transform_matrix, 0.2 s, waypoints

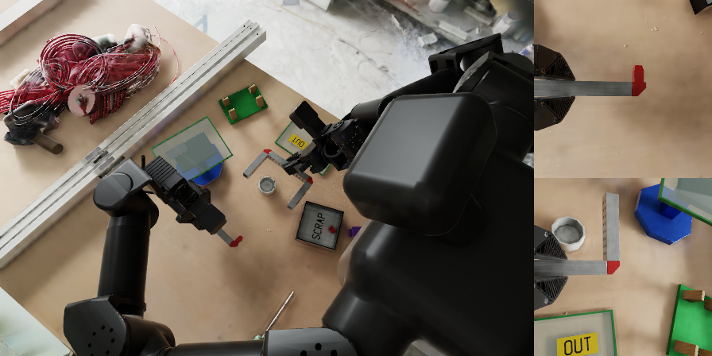R 269 -82 73, 42 23 -88, 1 -97 -25, 18. L 347 174 61, -25 5 -97, 7 100 3, 18. Camera 137 185 964, 17 -22 -96, -79 -62 0
right matrix: 0.908 0.012 0.420 0.269 -0.093 -0.969 0.229 -0.082 0.410 -0.247 -0.878 0.073; gripper: 0.018
left matrix: -0.965 0.066 -0.254 0.347 0.055 0.997 0.050 0.174 0.256 0.034 -0.966 0.061; gripper: 0.018

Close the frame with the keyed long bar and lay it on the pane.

right matrix: 0.901 0.024 0.434 0.275 -0.084 -0.970 0.229 -0.075 0.426 -0.242 -0.872 0.072; gripper: 0.000
left matrix: -0.967 0.014 -0.255 0.329 -0.014 0.994 0.104 0.151 0.255 0.104 -0.961 0.079; gripper: 0.000
